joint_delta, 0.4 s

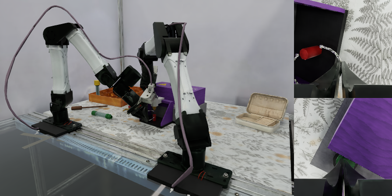R joints 49 125 107 -42 13 23, 355 71 95, 49 23 -84, 38 -92 -3, 0. L joints -62 93 39 10 0 33, 206 -14 36, 38 -62 -69, -90 -7 -43, 4. Camera -482 -471 350, 81 53 -26, 55 -84 -1

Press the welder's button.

R500489557399500501500 L500500500500500500496
